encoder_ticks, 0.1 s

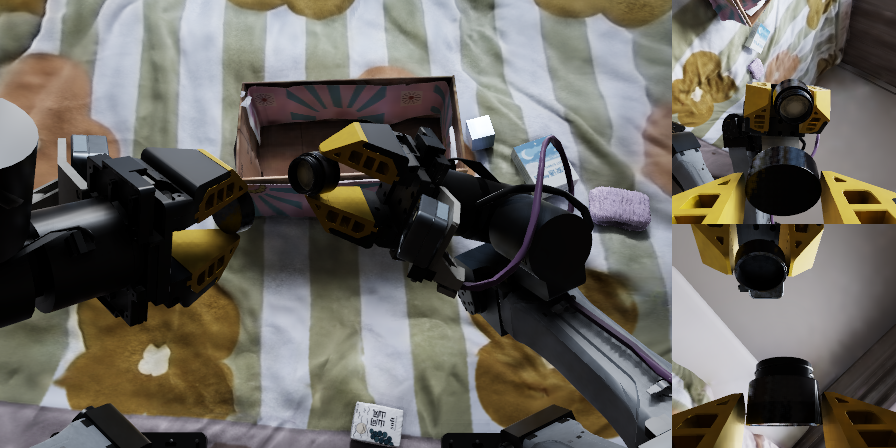R joints 24 74 36 81 -56 -17, 214 -1 424, 3 93 38, 57 -32 75, 35. L joints -40 66 112 -80 13 -105, 158 69 477, 48 -69 -55, 62 -18 77, 34. Camera -8 -4 865, 38 -1 -93, 0 -100 1
2326,2889,2453,2971,1408,1857,35,1592,2800,3317,1143,2192,851,34

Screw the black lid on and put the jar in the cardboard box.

2326,2889,2453,2971,1408,1857,0,1588,2817,3313,1191,2199,841,27
